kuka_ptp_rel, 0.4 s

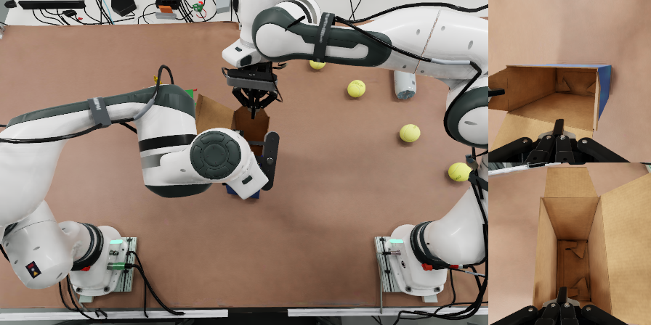R joints 14 35 48 -78 -4 93 -112, 353 2 289, -42 5 -91, 16 99 -2, 0. L joints -54 -14 -21 -128 18 124 15, 198 46 341, 36 -7 -93, -92 15 -37, 0. Camera -81 21 1039, 35 1 -94, 0 -100 -1

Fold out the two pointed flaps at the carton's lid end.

R: PTP_REL {A1 -0.47, A2 0.46, A3 -0.31, A4 -1.89, A5 -0.25, A6 2.19, A7 -0.73}
L: PTP_REL {A1 0.31, A2 3.07, A3 -0.85, A4 -1.66, A5 3.01, A6 3.87, A7 -3.66}
L: GRIP(0.1)
